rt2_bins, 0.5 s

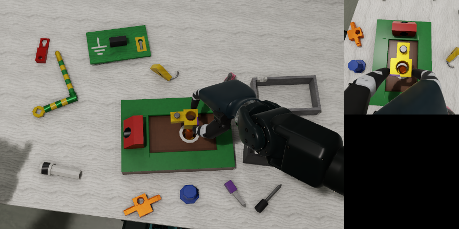R 494 -5 151, -10 48 -87, 97 23 2, 32, tips -6 66 201, 0 115 198, -12 80 139, -35 88 135, -57 99 133. L 345 359 224, 16 -29 -94, 96 -16 21, 48, tips -17 71 180, -7 172 173, 5 111 123, 28 117 119, 51 127 115. Camera 196 -3 1006, 33 5 -94, 14 -99 0

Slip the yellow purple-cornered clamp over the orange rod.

0 128 126 113 127 128 127 255 128 128 128 128 128 128 128 128 128 128 128 128 128 128 128 128 128 128 128 128 128 114 128 128 128 128 128 128 128 128 128 128 128 128 128 128 128
